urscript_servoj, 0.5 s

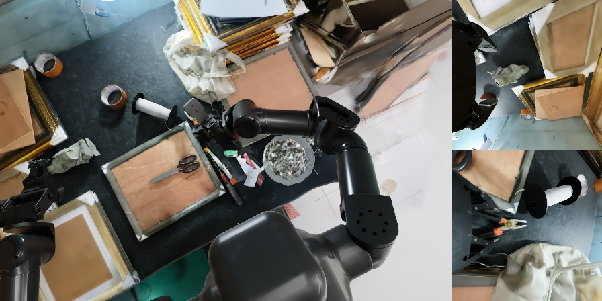R joints -51 -31 72 -99 -108 41 -62, 476 -27 16, 47 17 -87, 33 -94 0, 60. L joints -23 86 -35 -102 170 -4 45, 507 475 133, 57 -7 -82, 80 -21 57, 104. Camera 225 -3 967, 13 -7 -99, -43 -90 0
servoj([-0.8957, -0.5435, 1.2496, -1.7357, -1.8789, 0.7143, -1.0842]) # right
rq_move(111) # right
servoj([-0.3931, 1.4964, -0.6031, -1.7782, 2.9678, -0.0628, 0.7861]) # left
rq_move(9) # left

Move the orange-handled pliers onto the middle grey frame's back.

servoj([-0.8887, -0.5405, 1.2549, -1.7285, -1.8648, 0.7098, -1.0724]) # right
rq_move(109) # right
rq_move(7) # left
